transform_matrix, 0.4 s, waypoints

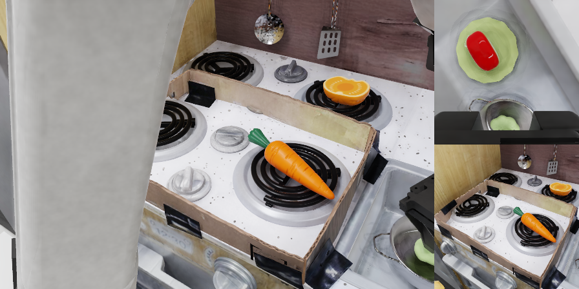R 304 -200 -23, 3 -28 -96, -84 52 -18, 15. Camera -20 -160 340, 61 45 -65, 55 -83 -7
matrix: -0.548 -0.836 0.032 0.304 -0.806 0.519 -0.285 -0.200 0.221 -0.182 -0.958 -0.023; gripper: 0.015

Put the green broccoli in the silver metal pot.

matrix: -0.551 -0.834 0.029 0.305 -0.804 0.521 -0.286 -0.200 0.224 -0.181 -0.958 -0.021; gripper: 0.050
